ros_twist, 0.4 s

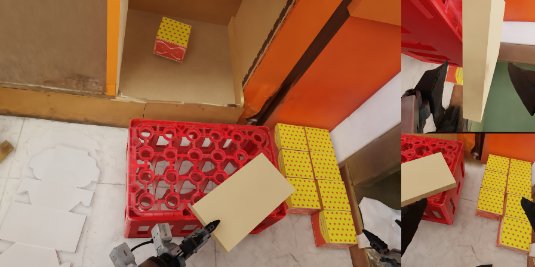R 289 -342 261, 77 20 -60, 24 -97 0, 92. L 321 -16 69, 59 -75 -30, 19 -23 95, 64. Camera 120 215 863, 50 -22 -84, -3 -97 24

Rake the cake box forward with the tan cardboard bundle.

right_twist: {linear: {x: 0.000, y: 0.000, z: 0.000}, angular: {x: 0.00, y: 0.00, z: 0.00}}
right_gripper: {position: 0.092}
left_twist: {linear: {x: 0.019, y: -0.022, z: 0.001}, angular: {x: 0.00, y: 0.00, z: 0.00}}
left_gripper: {position: 0.064}
